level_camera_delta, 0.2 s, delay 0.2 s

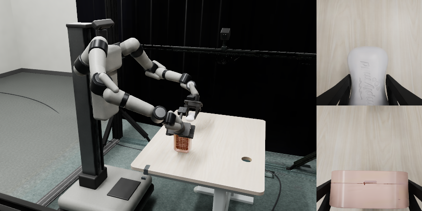R 122 626 1294, 25 69 68, 94 -1 -33, 88. L 191 636 1546, -20 82 -53, -94 -1 34, 46. Camera 724, 0 34 94, 100 0 0

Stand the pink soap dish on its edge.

R498503497534501489502 L500500500500500500490
